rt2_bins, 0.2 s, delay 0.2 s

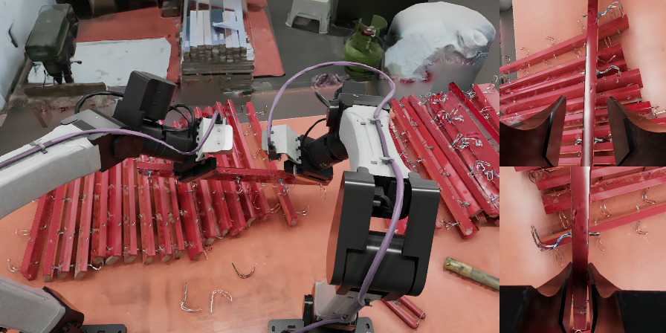R 291 -210 147, 23 56 -79, 96 -4 26, 15. L 280 -43 211, 21 -79 -57, -93 2 -37, 46. Camera -182 -95 764, 63 -2 -78, -3 -100 0

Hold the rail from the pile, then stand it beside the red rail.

0 128 128 128 128 128 128 255 131 125 114 134 136 128 119
